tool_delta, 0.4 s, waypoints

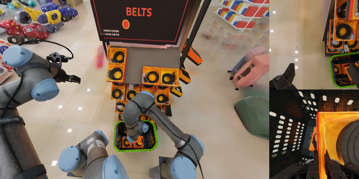R 72 1293 391, 20 96 -20, -95 14 -29, 10. L -374 471 449, 3 88 48, 100 2 -9, 88. Camera 1777, 1 77 64, 100 -1 0

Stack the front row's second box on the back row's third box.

R420570618491501508490
